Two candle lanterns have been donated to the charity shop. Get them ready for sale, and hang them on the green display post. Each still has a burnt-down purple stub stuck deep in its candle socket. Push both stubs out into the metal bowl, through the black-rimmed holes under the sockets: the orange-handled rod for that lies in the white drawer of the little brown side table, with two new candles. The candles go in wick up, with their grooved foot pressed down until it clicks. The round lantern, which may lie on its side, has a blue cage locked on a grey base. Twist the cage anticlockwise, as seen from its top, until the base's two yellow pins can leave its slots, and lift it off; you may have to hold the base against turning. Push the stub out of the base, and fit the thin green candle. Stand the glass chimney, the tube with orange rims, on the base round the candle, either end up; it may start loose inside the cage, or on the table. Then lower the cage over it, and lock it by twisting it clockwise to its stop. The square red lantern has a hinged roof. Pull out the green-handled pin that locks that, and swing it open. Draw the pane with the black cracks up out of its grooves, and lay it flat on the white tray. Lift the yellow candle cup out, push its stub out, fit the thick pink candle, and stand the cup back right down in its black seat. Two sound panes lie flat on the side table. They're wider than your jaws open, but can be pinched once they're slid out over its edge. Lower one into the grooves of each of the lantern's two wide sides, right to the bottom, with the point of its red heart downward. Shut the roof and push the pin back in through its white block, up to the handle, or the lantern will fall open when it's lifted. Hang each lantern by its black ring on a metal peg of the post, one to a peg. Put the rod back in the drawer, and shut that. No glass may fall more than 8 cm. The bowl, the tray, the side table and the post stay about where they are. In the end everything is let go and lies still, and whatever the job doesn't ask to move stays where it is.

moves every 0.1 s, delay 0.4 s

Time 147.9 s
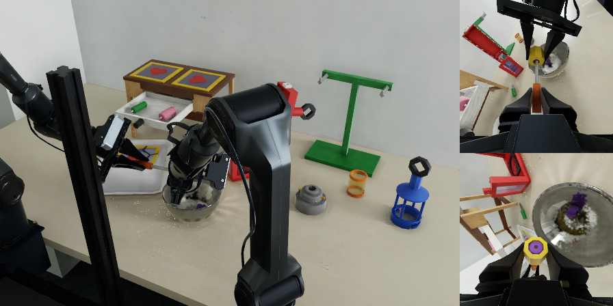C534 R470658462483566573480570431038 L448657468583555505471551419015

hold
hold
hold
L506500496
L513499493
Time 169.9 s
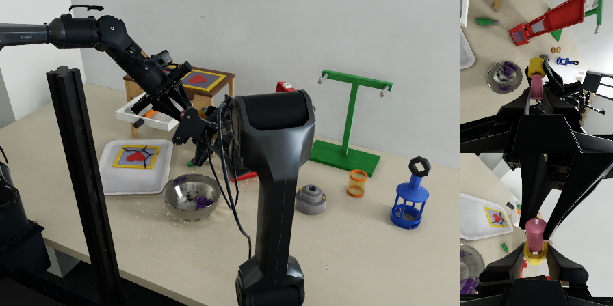C534 R481628472463514592546417532038 L476621461565576492575435491023

L503500504
R498499500 L502499504
R498498501 L502500504
R499499501 L502499504
L502499504
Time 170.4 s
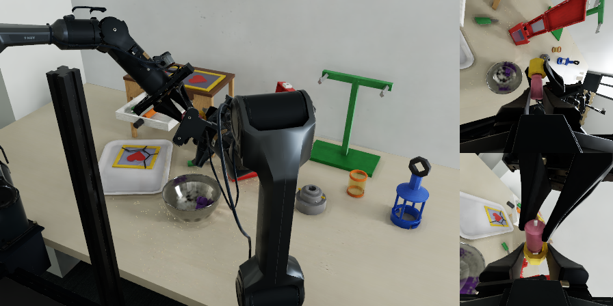C534 R482628472464515592546417532038 L477621462565576491575435491023

L501499502
hold
hold
hold
hold
hold
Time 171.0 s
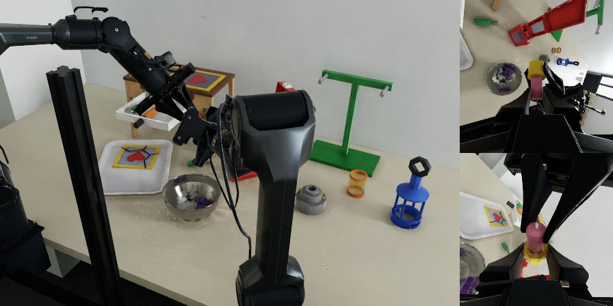C534 R482628472464515592546417532038 L477622462565576492575435491023

hold
L502502502
L504504505499501500490
L504504505
L505505505
L505505504
L505505504
L505505505
L505506506
L506506507
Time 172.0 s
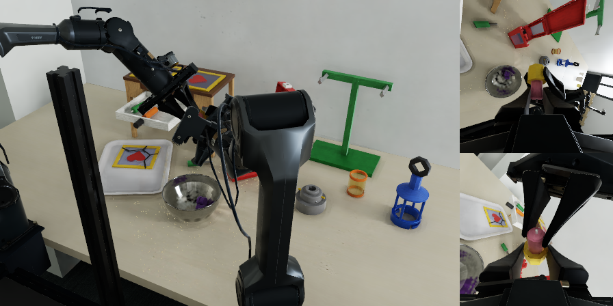C534 R482628472464514592546417531038 L479623464565576492575435490023

L504504505
L503503504
R498499499 L502503503
R498499499 L502503503
R498499499 L502503503
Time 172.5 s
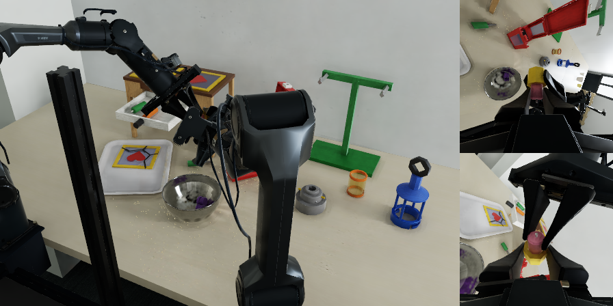C534 R482628472464515592547417531038 L480624466565576491575435490023

R498499499 L502503503
R498499499 L502503503
R498498499 L501502503
R498497499 L501501503
R498497499 L501501503
R498498499 L501501502
R498497499 L500501502
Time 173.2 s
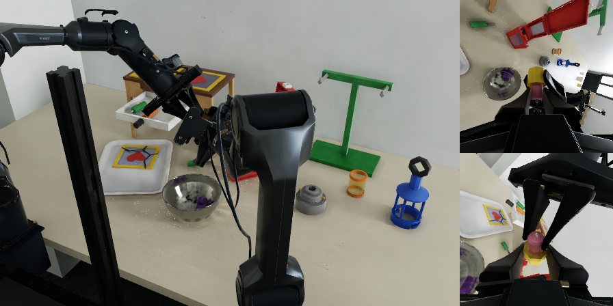C534 R483629472465516592547417532038 L480624466565576490575435491023

R498497499 L500501502
R498498499 L500500502
R498498499 L500500502
R498498499 L500500502
R498498499 L500500502
R498498499 L500500502
R498498499
R498498499
R498498499 L500500500
R498498499 L500500498499500500490
R499498500 L500500498
R499498500
R499498500
hold
L500500498499500500514
L500500498499500500507
L500500498499500500505
R501502501 L500499497
R501502501 L500499497
R501502501 L500499497
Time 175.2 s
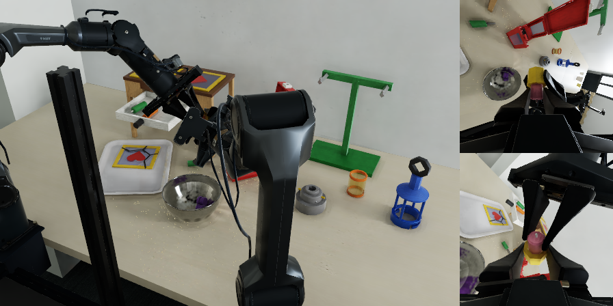C534 R482628472465515592547418532038 L481625466565576490575435491027

R501502501 L492491495
R501502501 L485483493
R501502501 L478476491
R504504501 L473470490
R508509502496502499490 L470483501507502503504
R510512503495503500490 L467497511513504506500
R510511502495503500490 L470507513513505508500
R518520503492505505490 L470512514514505509500
